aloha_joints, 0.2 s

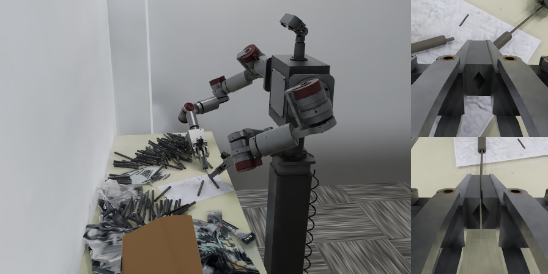R joints 137 -49 -138 -67 113 71 -83, 323 -153 24, -16 77 -61, 98 21 1, 1. L joints 25 100 27 -99 -14 85 -112, 299 -35 28, 59 -39 -70, -55 -84 0, 0. Camera 516 1714 856, -10 -93 -34, -99 11 0
[0.436, 1.747, 0.469, -1.723, -0.238, 1.484, -1.962, 0.00, 2.385, -0.855, -2.415, -1.178, 1.973, 1.235, -1.445, 0.01]

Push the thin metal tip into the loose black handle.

[0.436, 1.747, 0.469, -1.723, -0.238, 1.484, -1.962, 0.00, 2.391, -0.860, -2.418, -1.175, 1.970, 1.238, -1.445, 0.01]
